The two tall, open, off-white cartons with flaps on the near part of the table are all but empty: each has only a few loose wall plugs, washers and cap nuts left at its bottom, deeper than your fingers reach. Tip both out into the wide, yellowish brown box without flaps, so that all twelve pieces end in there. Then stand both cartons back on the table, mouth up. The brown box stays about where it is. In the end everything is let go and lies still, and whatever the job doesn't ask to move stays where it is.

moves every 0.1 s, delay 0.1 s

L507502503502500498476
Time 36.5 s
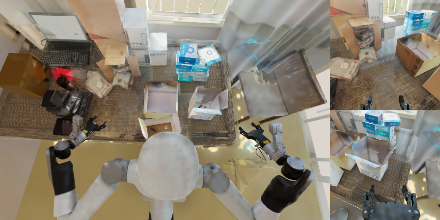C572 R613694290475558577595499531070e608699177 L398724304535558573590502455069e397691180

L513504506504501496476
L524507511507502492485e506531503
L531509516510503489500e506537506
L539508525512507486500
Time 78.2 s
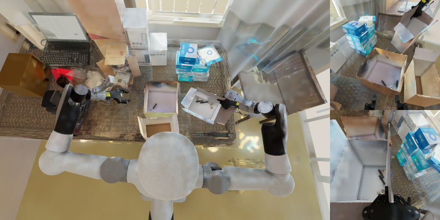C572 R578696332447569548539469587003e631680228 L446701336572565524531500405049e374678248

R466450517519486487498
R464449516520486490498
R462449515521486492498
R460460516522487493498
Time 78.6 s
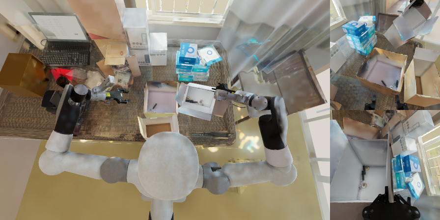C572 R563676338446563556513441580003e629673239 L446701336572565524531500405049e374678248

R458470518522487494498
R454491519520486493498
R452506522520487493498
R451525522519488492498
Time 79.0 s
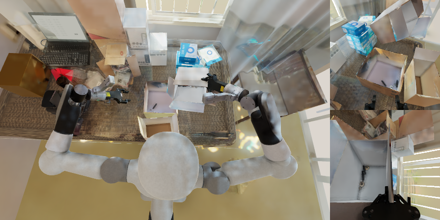C572 R545666346440548564493417556003e627669246 L446701336572565524531500405049e374678248

R452536522519489490498
R452542517520490490498
R453541513521491491498
R457535506521493491498
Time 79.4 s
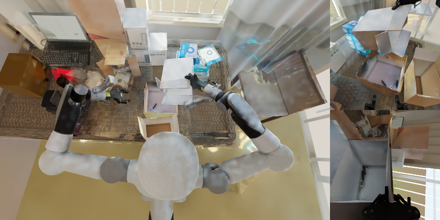C572 R526677355436535569475406524003e624669254 L446701336572565524531500405049e374678248

R461528500521494492498
R465517492523495494498
R469511487523497494498
R473502480523497495498
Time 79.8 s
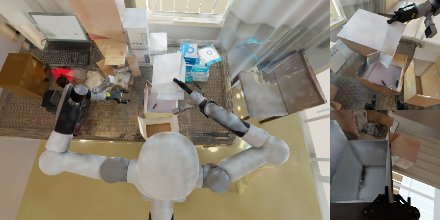C572 R512685355435517574464408488003e621671261 L446701336572565524531500405049e374678248

R476494476524497496498
R482489475522498497498
R485486473520498497499e497494504
R489485476517498498498e497493502
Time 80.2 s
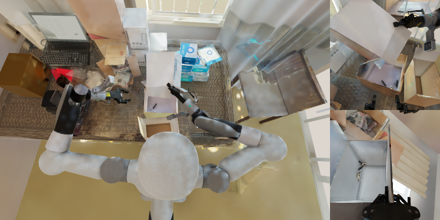C572 R504681346433495574459419457003e620672264 L446701336572565524531500405049e374678248

R491483480515498498498
R494487486510499499498
R496492490506499500498
R498496495504499500498
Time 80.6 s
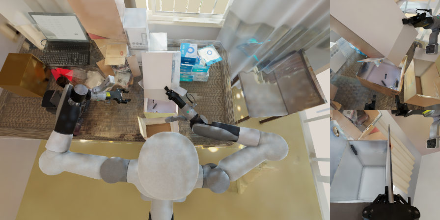C572 R501675339432483571458429443003e619670265 L446701336572565524531500405049e374678248

R499498498
hold
hold
hold
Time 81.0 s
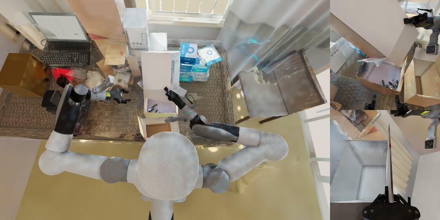C572 R500675338431482570458430442003e619670265 L446701336572565524531500405049e374678248

hold
hold
hold
hold
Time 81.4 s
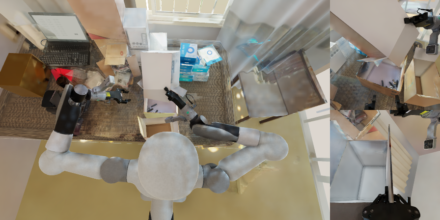C572 R500675338431481570459431441003e619670264 L446701336572565524531500405049e374678248

hold
R506499503497500501498
R512499506494500503498
R524495511490501505498
R531495513486501507498
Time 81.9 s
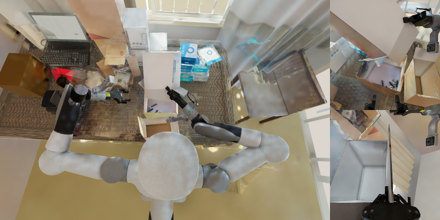C572 R502675339431483571460427444003e620671263 L446701336572565524531500405049e374678248

R541493515485502509498
R546495515483503510498
R550498513481505512498
R551500510480506512498
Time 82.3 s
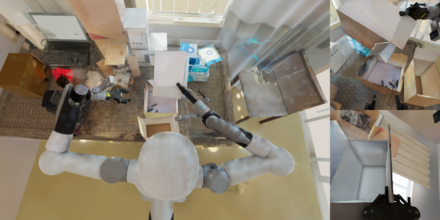C572 R519675345434495575471409469003e627674248 L446701336572565524531500405049e374678248

R550505506480507512498
R549506503481508512498
R546510499480508512499
R545511497480508512498
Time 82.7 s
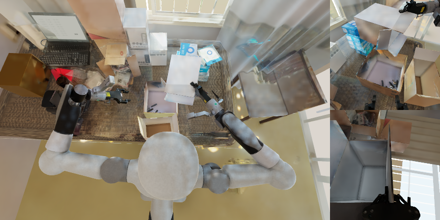C572 R539680347442510581487401502003e630679234 L446701336572565524531500405049e374678248

R542513495481508512498
R541514494481508513498
R539517492480507513498
R538518491480507512498
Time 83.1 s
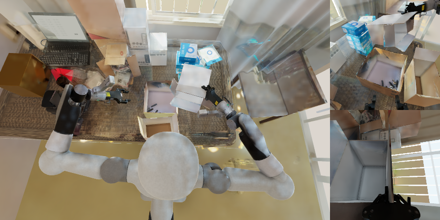C572 R556687345448525581507406534003e631683223 L446701336572565524531500405049e374678248

R536519488481507512499
R534520487481507513498
R533522486480507513498
R532523485480507513498
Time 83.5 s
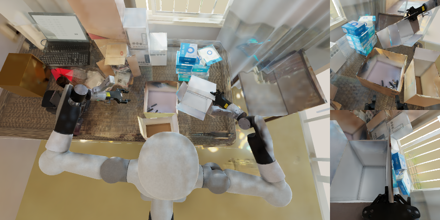C572 R570697340450541576527424559003e630687216 L446701336572565524531500405049e374678248

R530525483480506513498
R529527481479506513498
R527528481479506513499
R524529482479506513498
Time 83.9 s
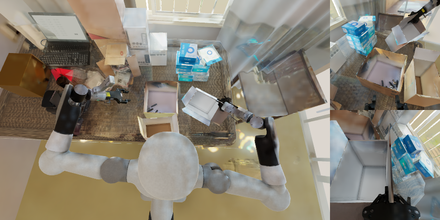C572 R583708332447554566545452575003e629688212 L446701336572565524531500405049e374678248

R520531483479506513498
R517532484479506513498
R511531488481505512498
R507528492483504511498
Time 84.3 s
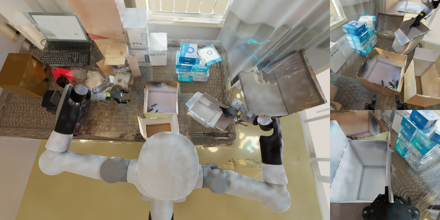C572 R591721326442562553558485580003e629688212 L446701336572565524531500405049e374678248

R502524494487502508498
R500522497490502506498
R498520498494501504498
R498519499
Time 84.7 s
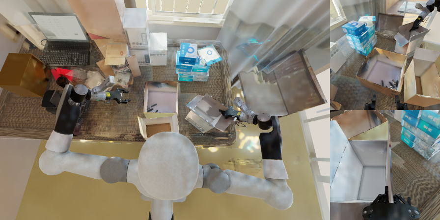C572 R593731324438564545563505578003e630686215 L446701336572565524531500405049e374678248

R498514499
R498510498
R498506499
R497504499
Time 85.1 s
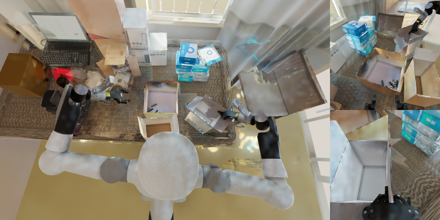C572 R593737324438565545563506578003e630686216 L446701336572565524531500405049e374678248

R498502499
R498502499
R498502499
R498501498
R498501498
R498501498
R498501498
R498501499
hold
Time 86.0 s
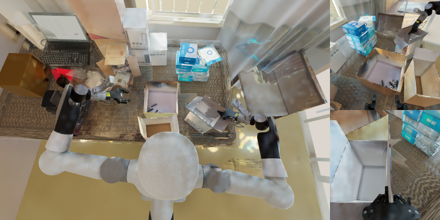C572 R593737324438564545562506578003e630686216 L446701336572565524531500405049e374678248

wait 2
R500501500500500500514
R500501500500500500512
R500500500500500500509
R501498501
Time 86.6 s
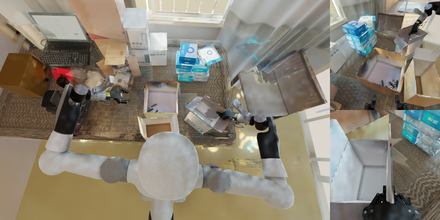C572 R592738324437564544562507578013e630686216 L446701336572565524531500405049e374678248

R501498501
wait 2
R500492500501500500505
R500485500500500500505
R500472501500500500521
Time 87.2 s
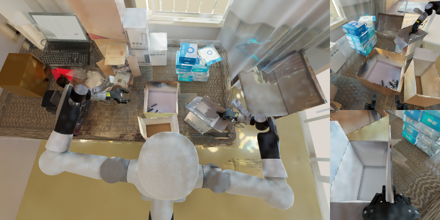C572 R592736324437564544562507578016e630686216 L446701336572565524531500405049e374678248

R500463501501500500519
R500456502502500500524
R501453501501500500516
R500458502501500500509
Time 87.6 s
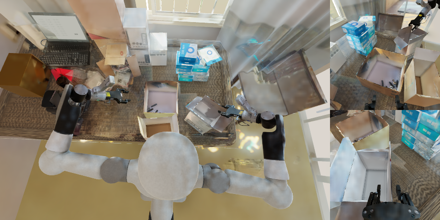C572 R593721323437564544562508578043e630686216 L446701336572565524531500405049e374678248

R500465503
R500476501
R500483501
R500492501
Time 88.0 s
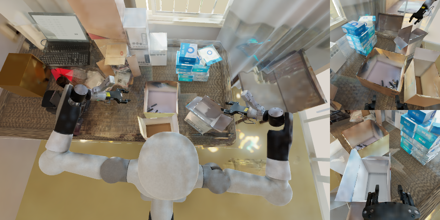C572 R593709324437564544562507578048e630685218 L446701336572565524531500405049e374678248

R500497501
hold
hold
L503500499499499503500
L506501498499499505500
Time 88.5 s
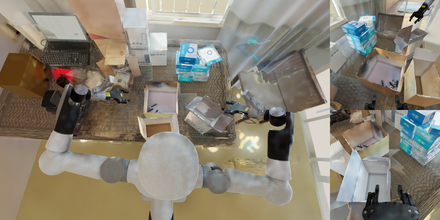C572 R592708324437564544562507578048e630685218 L445701335572566524532500405049e374678248

L513499497499500508500
L516500497499499512500
L521498496499499514500
L521498495498498514500
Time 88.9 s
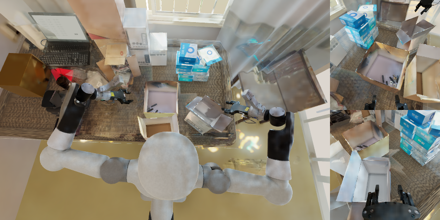C572 R593707324437564544562507578048e630685218 L449702335560576524535502406049e375677253

L520498495499499512500
L517499496499500510500
L512500497499501507500
L508500498500501505500e505485506
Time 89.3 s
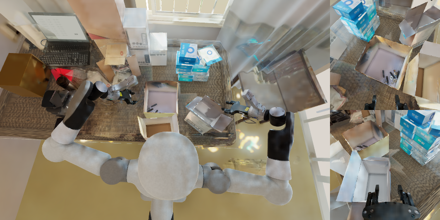C572 R593707324437564544562507578048e630685218 L456702333547585524537506407049e378673261

L504500498e502488501
hold
hold
L501502500
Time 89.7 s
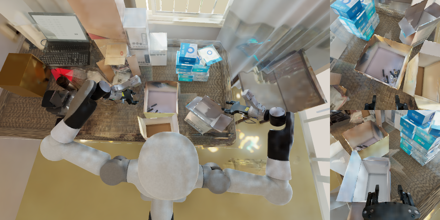C572 R593707324437564544562507578048e630685218 L457701333544587524537507407049e379670262

L501502500
hold
hold
hold
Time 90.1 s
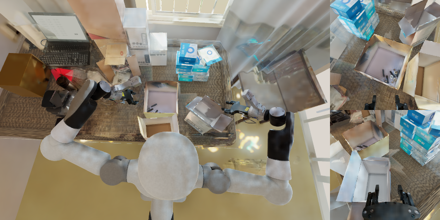C572 R593707324437564544562507578048e630685218 L457702333544587524537507407049e379669262

hold
hold
hold
hold
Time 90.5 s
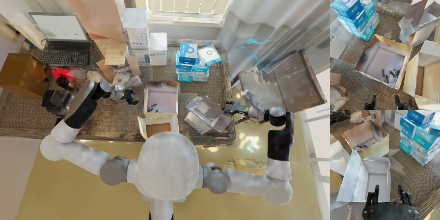C572 R593707324437564544562507578048e630685218 L457702333544587524537507407049e379669262

hold
hold
hold
hold
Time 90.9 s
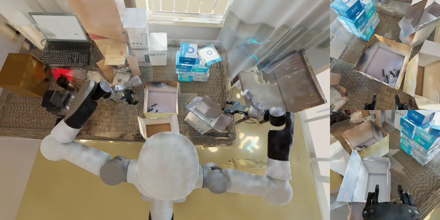C572 R593707324437564544562507578048e630685218 L457702333544587524537507407049e379669262

done
